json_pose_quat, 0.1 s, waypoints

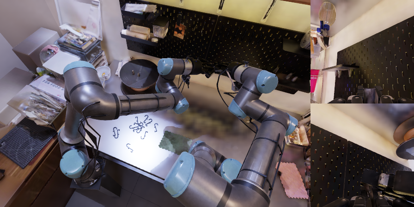R 483 -307 422, 82 31 -49, -36 93 0, 11. L 488 -303 395, 34 -89 -30, 93 36 0, 19. Camera -192 -24 1038, 56 3 -83, 6 -100 0
{"right": {"position": [0.483, -0.307, 0.422], "rotation": [0.498, -0.156, 0.848, 0.092], "gripper": 0.011}, "left": {"position": [0.488, -0.303, 0.395], "rotation": [0.489, 0.457, 0.663, -0.336], "gripper": 0.019}}

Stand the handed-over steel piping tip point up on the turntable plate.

{"right": {"position": [0.483, -0.306, 0.422], "rotation": [0.498, -0.156, 0.848, 0.094], "gripper": 0.025}, "left": {"position": [0.487, -0.304, 0.395], "rotation": [0.490, 0.456, 0.662, -0.338], "gripper": 0.000}}
